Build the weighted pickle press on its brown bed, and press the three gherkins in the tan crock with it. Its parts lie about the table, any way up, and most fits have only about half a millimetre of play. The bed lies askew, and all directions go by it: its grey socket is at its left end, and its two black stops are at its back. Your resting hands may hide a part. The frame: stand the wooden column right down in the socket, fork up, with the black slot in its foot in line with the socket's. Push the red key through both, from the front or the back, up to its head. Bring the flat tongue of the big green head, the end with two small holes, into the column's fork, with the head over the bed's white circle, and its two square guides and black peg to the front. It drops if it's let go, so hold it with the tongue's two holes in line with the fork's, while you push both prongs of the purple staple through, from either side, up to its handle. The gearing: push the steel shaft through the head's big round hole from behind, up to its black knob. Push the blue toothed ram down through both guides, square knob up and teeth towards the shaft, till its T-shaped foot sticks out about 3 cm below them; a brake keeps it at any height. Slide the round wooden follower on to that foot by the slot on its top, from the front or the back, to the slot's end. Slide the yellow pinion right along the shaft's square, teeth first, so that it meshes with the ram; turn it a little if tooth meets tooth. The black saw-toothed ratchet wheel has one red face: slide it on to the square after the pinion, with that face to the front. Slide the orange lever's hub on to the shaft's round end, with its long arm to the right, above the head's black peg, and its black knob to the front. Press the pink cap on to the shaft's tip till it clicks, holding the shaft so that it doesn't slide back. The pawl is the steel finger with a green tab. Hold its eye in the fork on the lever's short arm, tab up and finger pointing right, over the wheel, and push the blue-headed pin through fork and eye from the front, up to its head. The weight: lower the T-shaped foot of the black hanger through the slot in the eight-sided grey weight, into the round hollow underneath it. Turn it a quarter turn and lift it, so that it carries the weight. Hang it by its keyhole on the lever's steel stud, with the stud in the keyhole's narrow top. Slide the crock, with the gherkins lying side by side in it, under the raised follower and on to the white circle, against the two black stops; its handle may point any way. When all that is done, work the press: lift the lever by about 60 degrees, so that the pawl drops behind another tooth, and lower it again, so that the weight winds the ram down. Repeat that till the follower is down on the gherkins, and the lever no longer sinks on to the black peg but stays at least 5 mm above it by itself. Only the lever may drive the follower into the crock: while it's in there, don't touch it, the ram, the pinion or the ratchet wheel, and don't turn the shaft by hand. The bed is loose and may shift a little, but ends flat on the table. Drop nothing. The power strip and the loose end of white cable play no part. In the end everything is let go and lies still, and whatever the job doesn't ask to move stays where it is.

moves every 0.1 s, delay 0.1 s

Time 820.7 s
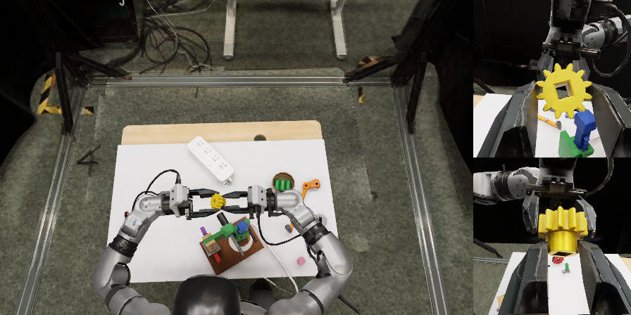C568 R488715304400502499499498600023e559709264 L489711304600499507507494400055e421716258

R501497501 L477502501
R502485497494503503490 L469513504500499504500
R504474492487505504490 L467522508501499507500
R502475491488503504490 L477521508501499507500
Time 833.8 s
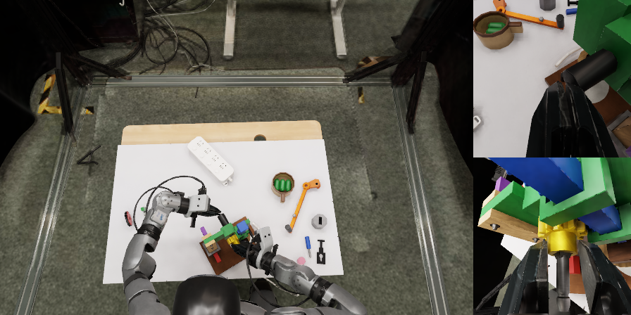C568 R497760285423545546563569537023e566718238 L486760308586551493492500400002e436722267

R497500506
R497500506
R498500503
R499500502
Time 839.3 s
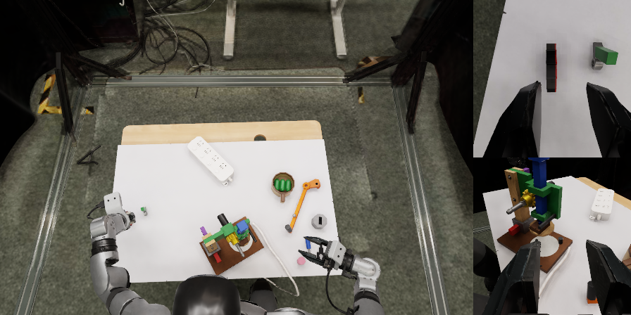C568 R545745282411523540542501591036e571709230 L408778308491594532594498533035e421718256

R506499502 L491500496499499503500
R506500502 L491499497499499503500
R507500501500502497500 L490499497499499503500
R507500501 L491499496499499503500
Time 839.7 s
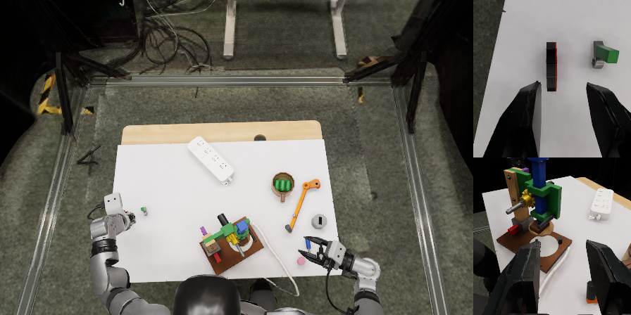C568 R545745282412523541542501591036e571709230 L408778308492594532594497533035e421718256

R506500501 L490500495498499504500
R505499501 L490499496498499504500
R505500501 L490499496499498504500
R505500500 L490500495498498504500
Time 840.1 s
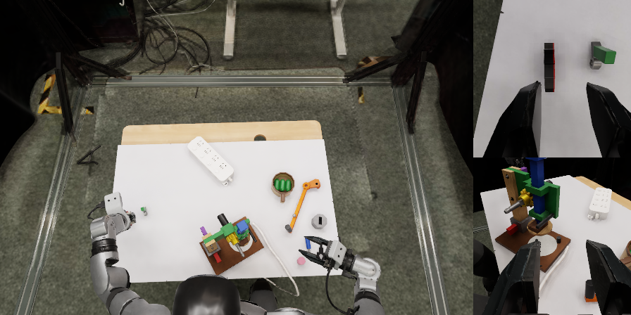C568 R546745282412524541543501590036e571709230 L408778308492594532594497533035e421718256

R506500500 L490500496499499503500
R506500501 L491499497499499503500
R505500501 L491500496499499503500
R506500501 L490499496499499504500
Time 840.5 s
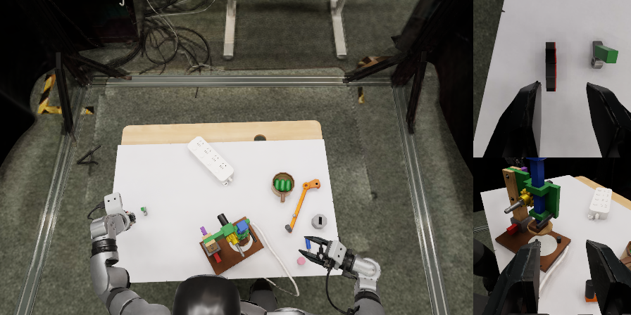C568 R546745282412524541543501590036e571709230 L408778308492594532594497533035e421718256

R506500501 L491499497499499503500
R506500501 L491499496499499503500
R506500501 L490500496498498503500
R506500501 L490499496498499504500
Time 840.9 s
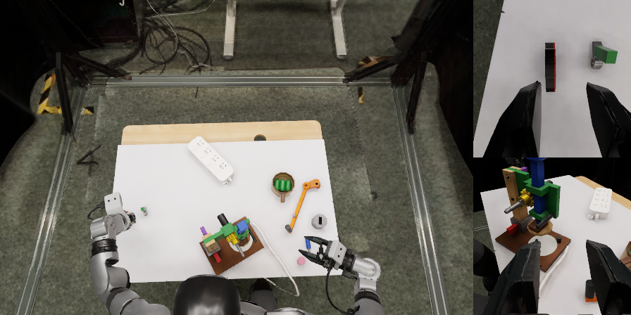C568 R546745282412524541543501590036e571709230 L408778308492594532594497533035e421718256

R505500501 L490500495498499504500
R506500501 L491501495498499504500
R506500501 L491500495499499504500
R506500501 L491500495499499503500
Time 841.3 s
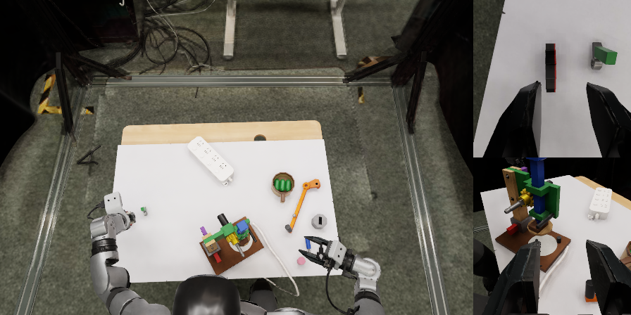C568 R546745282412524541543501590036e571709230 L408778308491594532594497533035e421718256

R506500501 L492500496499499503500
R506500501 L489500497499499503500
R506500501 L488501497499499503500
R506500501 L487503497499499503500
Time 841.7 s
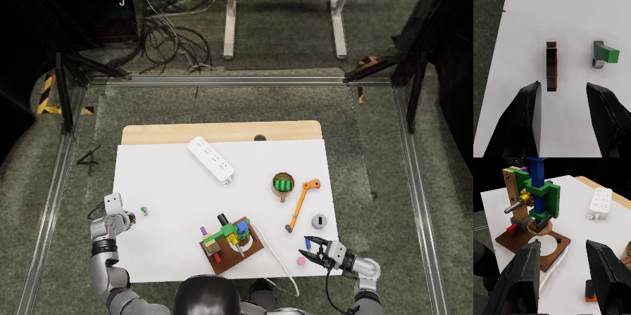C568 R546745282412524541543501590036e571709230 L408779308492594532594497533035e421718256

R506500501 L485503496498498504500
R506500501 L486504496498498505500
R506500501 L487504496498499504500
R506500501 L488506497499500504500
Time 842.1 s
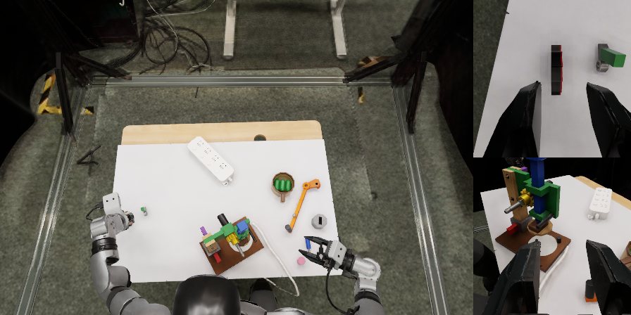C568 R546745282412524541543501590036e571709230 L406780308491594532594497534035e422718257

R505500501 L488507497498499504500
R503499501 L489508497498499504500
R502499501 L489508497498499504500
L488506496498499504500
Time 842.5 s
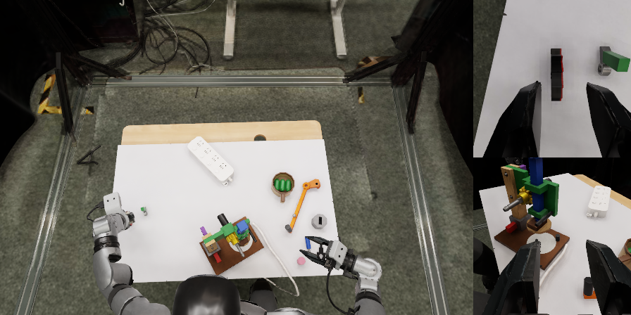C568 R546745282413525542543500590036e571708230 L406782309492594532594497534035e423718259

L489506496498499504500
L489507497498499504500
L489508497498499504500
L488508496498499505500
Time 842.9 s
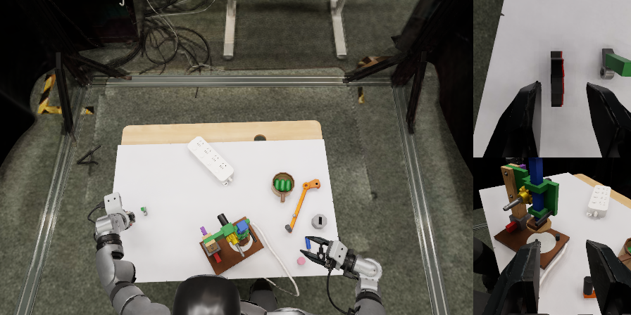C568 R547745282413525542543500590036e571708230 L406784310492594533594496534035e425718261

L487506494498499505500
L489504495498500504500
L489501496498500504500
L489501495497500504500
